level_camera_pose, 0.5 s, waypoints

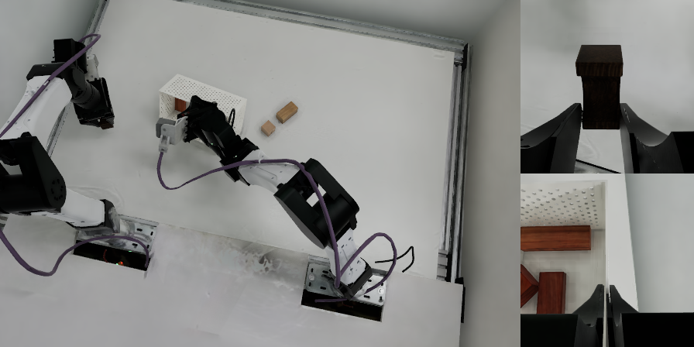R -165 855 427, -65 27 71, 18 -86 49, 2. L -409 903 397, -11 97 22, 96 4 28, 29. Camera 998, 0 96 27, 100 0 0
R459714357435527571518414549002 L398726349489597522596504528029

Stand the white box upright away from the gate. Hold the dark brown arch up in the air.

R453718361432505573503401510000 L398724349492597525596501526013
